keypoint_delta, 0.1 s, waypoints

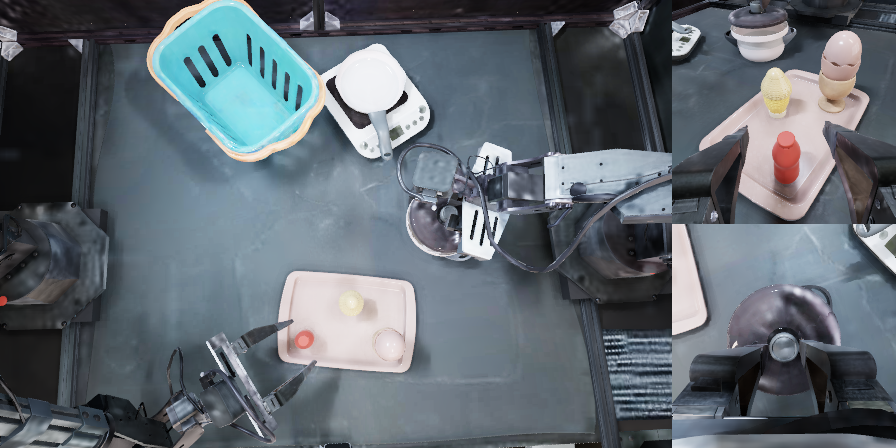R 183 636 145, -25 96 7, 27 0 96, 25. L -49 662 -49, 82 22 52, 54 -1 -84, 61. Camera 739, 1 98 20, 100 -1 0

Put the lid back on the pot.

R498504498503499509497499491 L499498501502502495498503503
